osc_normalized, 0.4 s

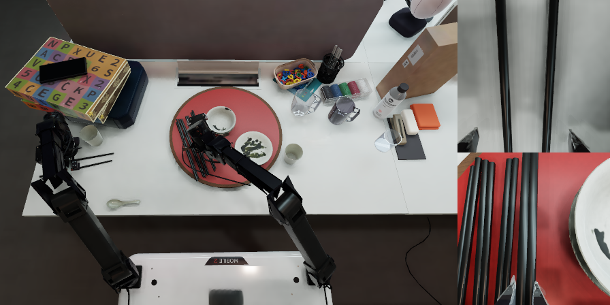R 468 76 73, 57 21 -79, 35 -94 0, 12. L 399 556 40, -5 25 -97, 98 21 0, 60. Camera 3 1 1024, 39 -2 -92, -2 -100 1

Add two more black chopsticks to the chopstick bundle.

[0.002, 0.007, -0.196, 0.001, 0.006, -0.001, 1.00, 0.000, 0.000, 0.000, 0.000, 0.000, 0.000, -0.37]
